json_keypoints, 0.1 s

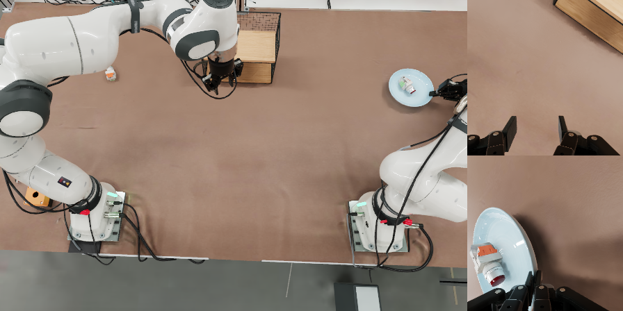R 495 -820 48, 24 60 -76, -23 -73 -65, 6. L 331 49 304, 0 -1 -100, 54 -84 1, 55. Camera -244 -14 1179, 36 2 -93, 4 -100 -1
{"right": {"points": [465.8, -891.8, 139.6, 497.6, -809.9, 56.8, 491.6, -829.1, 39.7]}, "left": {"points": [330.4, 50.0, 423.8, 350.8, 17.3, 304.1, 310.3, 80.7, 303.5]}}

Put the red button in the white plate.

{"right": {"points": [463.0, -896.9, 115.4, 491.9, -817.4, 29.8, 487.0, -831.9, 16.9]}, "left": {"points": [330.2, 49.7, 423.6, 350.7, 17.0, 303.8, 309.7, 81.0, 303.4]}}
